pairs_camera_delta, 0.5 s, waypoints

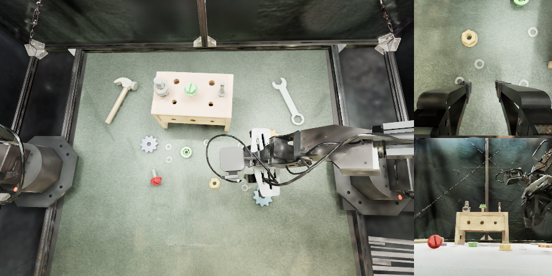R 102 80 570, -30 29 91, -9 -96 28, 30. L -362 36 405, 24 26 94, 3 -97 26, 49. Camera 645, -5 -25 -97

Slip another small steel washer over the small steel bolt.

R: position x=+5 y=+5 z=+6 rotation rx=-0.4 ry=+1.1 rz=+0.0 grip=+1 | L: position x=+0 y=+0 z=+1 rotation rx=+0.1 ry=+0.3 rz=-0.3 grip=+1
